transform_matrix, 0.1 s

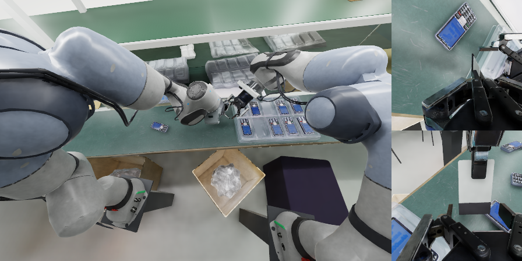R 523 -65 80, -59 61 -53, 69 72 6, 77. L 492 -34 124, 40 -32 -86, 61 -61 51, 3. Camera 57 -7 714, 45 16 -88, 19 -98 -8
right matrix: -0.416 0.689 -0.594 0.523 0.331 0.723 0.607 -0.065 0.847 0.056 -0.529 0.080; gripper: 0.077
left matrix: 0.683 0.610 0.403 0.492 0.729 -0.607 -0.316 -0.034 0.052 0.510 -0.859 0.124; gripper: 0.003

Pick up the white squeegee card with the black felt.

right matrix: -0.414 0.685 -0.599 0.526 0.326 0.726 0.605 -0.068 0.850 0.055 -0.524 0.085; gripper: 0.076
left matrix: 0.683 0.608 0.405 0.492 0.729 -0.605 -0.320 -0.035 0.051 0.514 -0.856 0.127; gripper: 0.000
